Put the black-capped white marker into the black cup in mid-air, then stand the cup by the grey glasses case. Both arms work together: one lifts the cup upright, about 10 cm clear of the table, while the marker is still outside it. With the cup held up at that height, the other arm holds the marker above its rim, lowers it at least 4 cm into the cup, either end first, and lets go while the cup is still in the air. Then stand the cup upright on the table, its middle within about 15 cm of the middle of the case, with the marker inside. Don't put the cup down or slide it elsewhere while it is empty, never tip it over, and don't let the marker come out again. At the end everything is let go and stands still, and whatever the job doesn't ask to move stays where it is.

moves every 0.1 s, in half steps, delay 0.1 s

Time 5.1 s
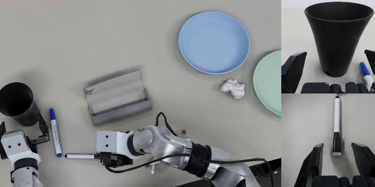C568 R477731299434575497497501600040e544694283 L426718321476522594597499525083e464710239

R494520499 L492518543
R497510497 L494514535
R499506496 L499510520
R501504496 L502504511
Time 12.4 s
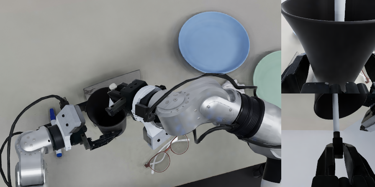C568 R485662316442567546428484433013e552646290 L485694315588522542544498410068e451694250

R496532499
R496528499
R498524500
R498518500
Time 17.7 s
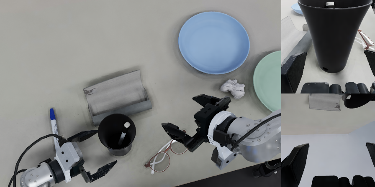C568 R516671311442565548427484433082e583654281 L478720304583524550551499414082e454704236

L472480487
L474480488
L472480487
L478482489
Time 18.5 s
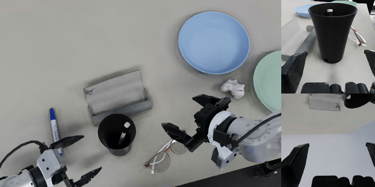C568 R516671311442565548427484433082e583654281 L471715299584524549551499414082e450700232

L487490493
L489492495
L490494500
L492494500
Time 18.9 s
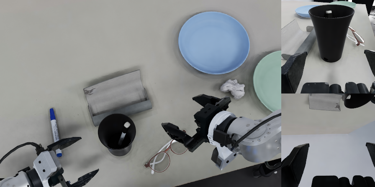C568 R516671311442565548427484433082e583654281 L470714298584523549551499414082e448698231

L492494500
L494494501
L494494501
L496496501
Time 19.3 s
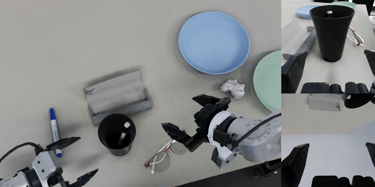C568 R516671311442565548427484433082e583654281 L469713298584523550551499414082e448698231

hold
hold
hold
hold
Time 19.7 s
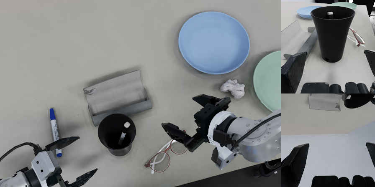C568 R516671311442565548427484433082e583654281 L469713299584522550552499414082e448698231

hold
hold
hold
hold
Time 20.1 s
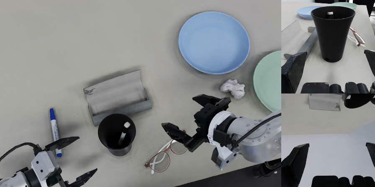C568 R516671311442565548427484433082e583654281 L469713299584522550552499414082e448698231

hold
hold
hold
hold
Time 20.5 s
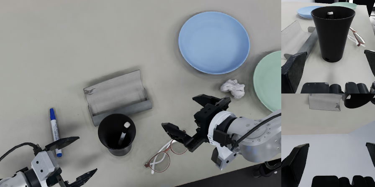C568 R516671311442565548427484433082e583654281 L469713299584522550552499414082e448698231

hold
hold
hold
hold
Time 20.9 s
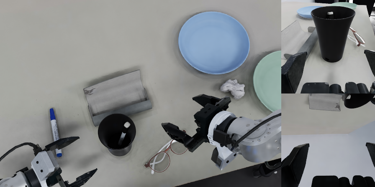C568 R516671311442565548427484433082e583654281 L469713299584522550552499414082e448698231

done
